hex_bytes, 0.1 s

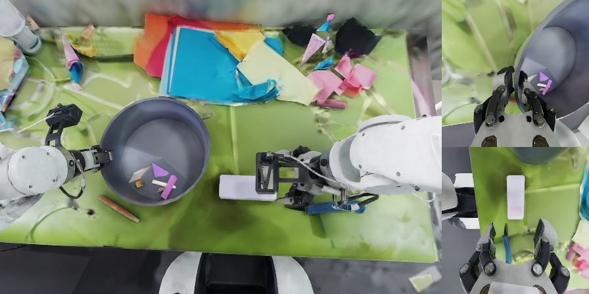R 97 626 113, -50 86 2, 4 0 100, 83. L -305 687 187, 20 90 38, 96 -26 12, 7. Camera 752, -4 96 29, 100 4 0

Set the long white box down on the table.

8008008008008008004CB800800800800800800FFF
